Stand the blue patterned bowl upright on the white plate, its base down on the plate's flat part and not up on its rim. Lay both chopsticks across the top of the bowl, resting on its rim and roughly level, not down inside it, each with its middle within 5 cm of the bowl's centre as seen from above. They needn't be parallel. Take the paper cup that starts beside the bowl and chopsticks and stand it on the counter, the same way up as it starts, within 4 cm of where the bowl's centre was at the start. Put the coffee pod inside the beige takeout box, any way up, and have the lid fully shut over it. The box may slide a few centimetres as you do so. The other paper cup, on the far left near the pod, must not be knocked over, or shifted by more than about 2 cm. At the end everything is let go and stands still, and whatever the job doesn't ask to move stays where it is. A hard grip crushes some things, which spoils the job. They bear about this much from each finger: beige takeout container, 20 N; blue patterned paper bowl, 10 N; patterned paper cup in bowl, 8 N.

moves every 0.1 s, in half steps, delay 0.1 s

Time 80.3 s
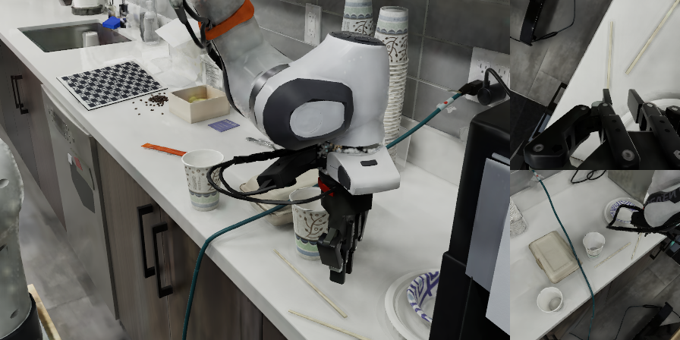C526 R533625428500600500550501587026e455480397

R527580486
R533600486
R535612485
R531602491
R524586496
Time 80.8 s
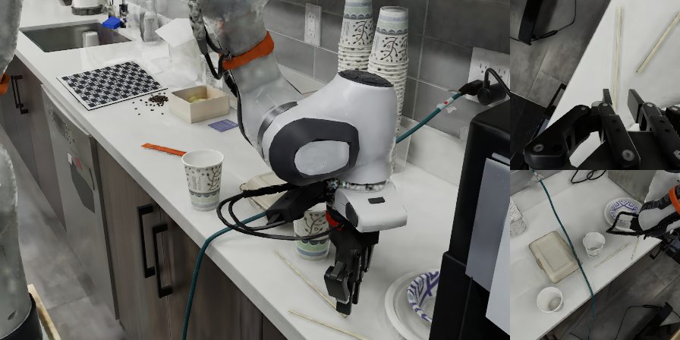C526 R536639425499600499551501586026e464486402

R518562501
R514544503
R510526504
R510516502
R507510501
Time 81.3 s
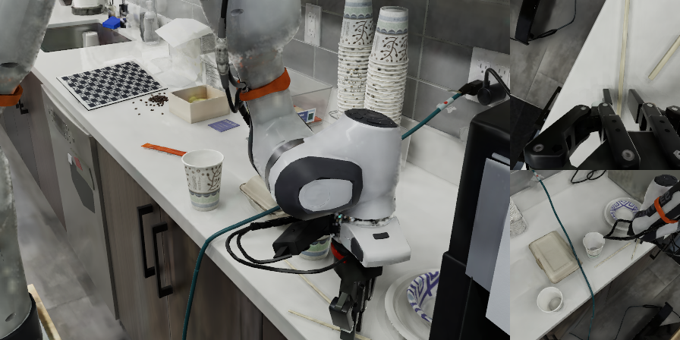C526 R538650424498600498551502586026e472493406

R506508499
R506510499
R504510498
R504510498
R504510498
R504510498
R504510498
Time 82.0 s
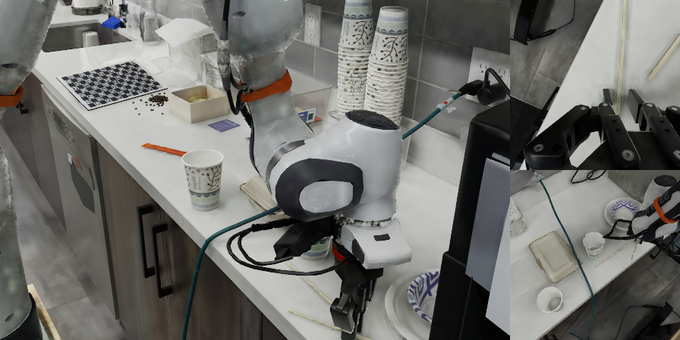C526 R539650425499600499551501586026e473494406

R504510498
R503510497
R501510497
R501510497
R501510497
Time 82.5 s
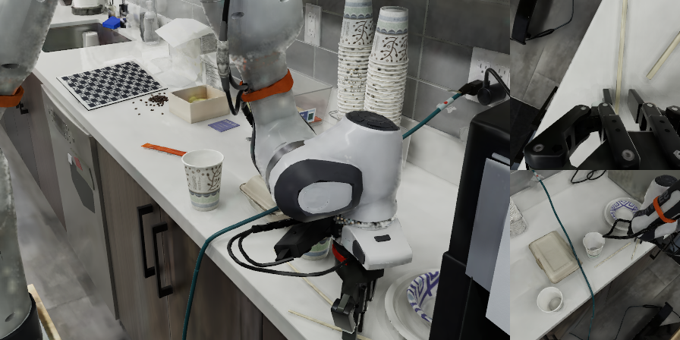C526 R539650425499600500550501586026e473494407

R501510497
R501510497
R501510497
R501510497
R501506497
R501500497
R501500497500500500474
R501500497500500500474
R501500497500500500477
R498496496500500500488
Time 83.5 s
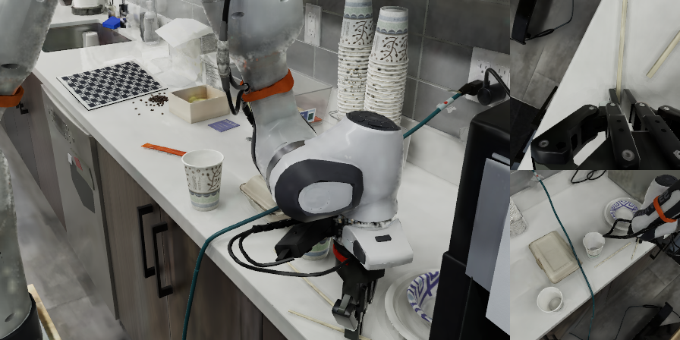C526 R539650425499600500551501586008e473494406

R497496499
R497496499
R497496499
R497496499
R497496499
R497496499
R497496499
R497490499
R496486500
R494464501
R492442501
R490418502
R484404498
R481410495
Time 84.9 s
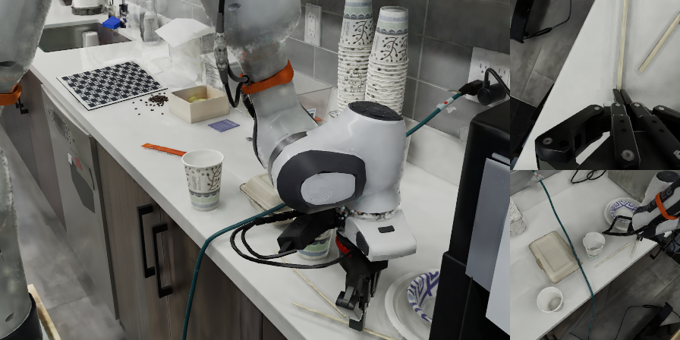C526 R541646426500600501550499587004e471491405

R477424492
R476448490
R476468489
R478480490
R481486491
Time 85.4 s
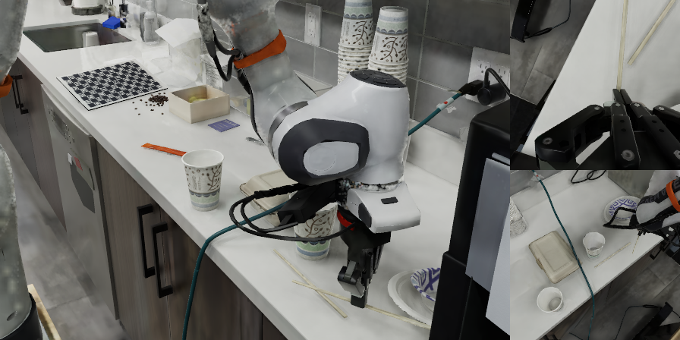C526 R540636426500600501550499587004e465486402

R483486492
R483484492
R486484493
R490486496
R495492498
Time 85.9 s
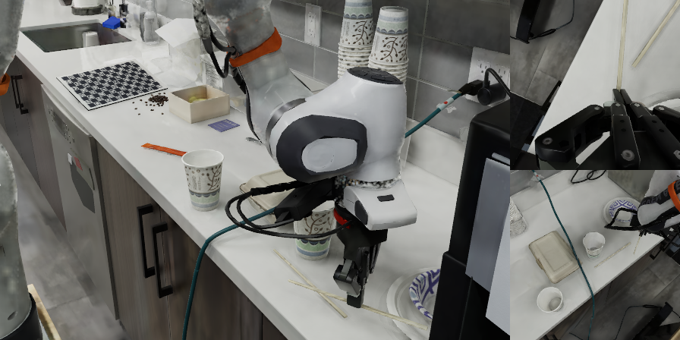C526 R539635425499600500550500586004e463485402

R497496499
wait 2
R503504501
R503504501
R503504501
R503504501
R503504501
R503504501
R503504501
R512500502500492500496
R520498502499486498496
R544490507497470499496
